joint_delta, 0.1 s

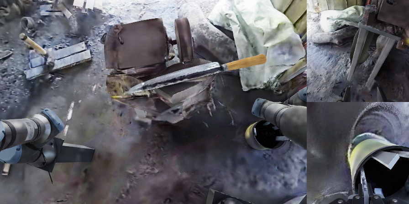R joints -94 -139 -111 -29 92 62, 507 -609 232, -15 5 -99, -91 -40 12, 8. L joints -33 -73 -93 -130 55 121, 376 508 859, 29 -62 -73, -84 -53 11, 42. Camera 162 -217 1431, 21 21 -96, 30 -95 -14

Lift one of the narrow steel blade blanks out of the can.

R499507497496500499492 L498491507489502524501
